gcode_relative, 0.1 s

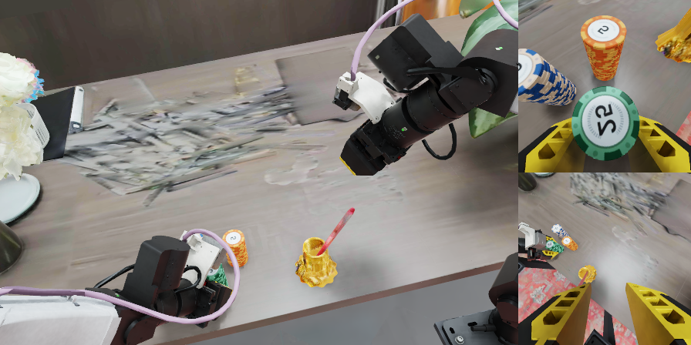R 223 -133 242, 47 37 -80, 61 -79 0, 45. L 190 138 19, 52 -47 -71, -67 -74 0, 39. Camera -242 72 701, 71 -7 -70, -19 -98 -9

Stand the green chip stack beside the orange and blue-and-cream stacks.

T1 G91 G1 X0.0 Y0.0 Z0.0 A0.0 B0.0 C0.0 S45.5
T2 G91 G1 X-0.6 Y0.3 Z-0.3 A0.3 B0.1 C0.0 S60.3
